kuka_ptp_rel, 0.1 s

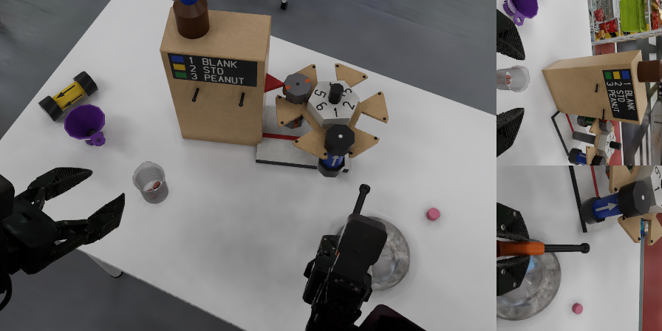R joints -7 -20 35 -124 -66 50 -71, 424 -54 78, 70 2 -71, 4 -100 1, 18. L joints 58 20 36 -158 38 39 -4, 317 304 189, 85 -14 -50, -17 -99 -1, 61. Camera 158 -4 826, 39 19 -90, 43 -90 0

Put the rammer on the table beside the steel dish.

R: PTP_REL {A1 -0.01, A2 0.44, A3 1.60, A4 -0.76, A5 0.24, A6 0.83, A7 -0.39}
R: GRIP(3.4)
L: GRIP(61.2)
